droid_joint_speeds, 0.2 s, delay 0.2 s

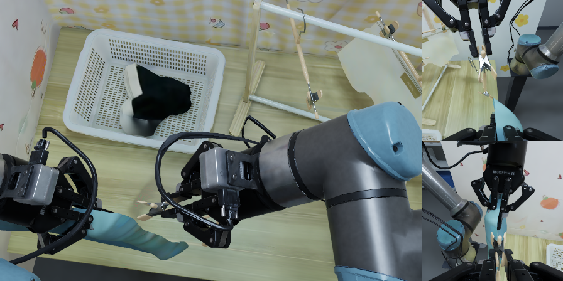R joints 102 -113 97 -74 -45 92, 235 104 577, -16 69 -70, 98 19 -4, 15. L joints 79 -129 111 -78 -129 -102, 214 200 531, -4 -64 -77, -100 5 2, 6. Camera 124 40 1255, 29 4 -96, 12 -99 0

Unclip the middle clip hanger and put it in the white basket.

[0.33, 0.87, -0.43, -0.51, -0.39, 0.03, 1.00, 0.00, 0.00, 0.00, 0.00, 0.00, 0.00, 1.00]
